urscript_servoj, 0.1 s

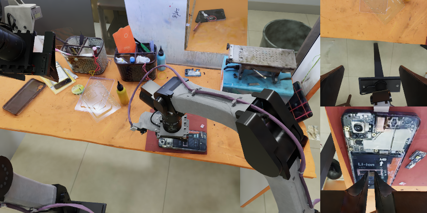R joints 52 126 99 -64 1 -38, 257 -22 27, 0 -2 -100, 100 -1 0, 8. L joints 10 85 111 -88 6 10, 271 348 306, 47 -2 -88, -3 -100 1, 87. Camera -76 -2 712, 55 8 -83, 8 -100 -4
servoj([0.9053, 2.1938, 1.7209, -1.1175, 0.0117, -0.6552]) # right
rq_move(230) # right
servoj([0.1802, 1.4869, 1.9335, -1.5383, 0.1107, 0.1769]) # left
rq_move(0) # left

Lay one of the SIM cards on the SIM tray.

servoj([0.9043, 2.1892, 1.7300, -1.1243, 0.0106, -0.6511]) # right
rq_move(242) # right
